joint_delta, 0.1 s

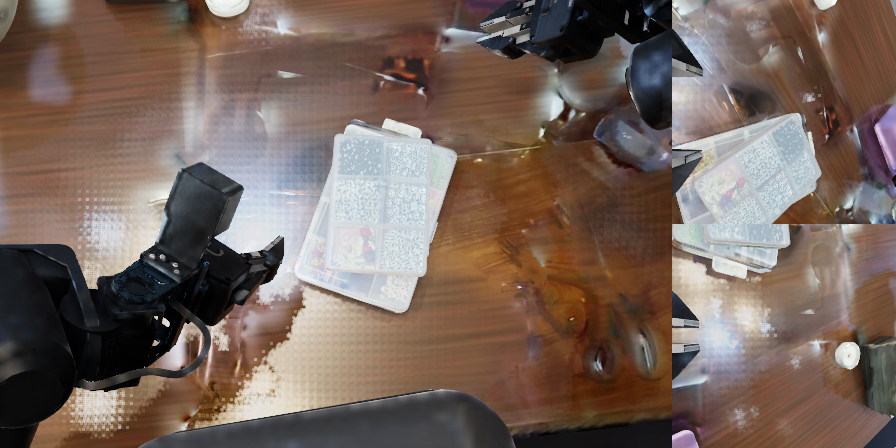R joints -25 -38 20 -97 8 41 71, 523 -236 134, 28 56 -78, 92 -38 7, 12. L joints -6 25 -18 -140 69 89 35, 341 58 131, 50 -44 -75, -66 -75 0, 55. Camera 145 -23 867, 26 -1 -97, -14 -99 -2

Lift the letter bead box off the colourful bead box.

R479507523525505479512499 L485482475536613501643499
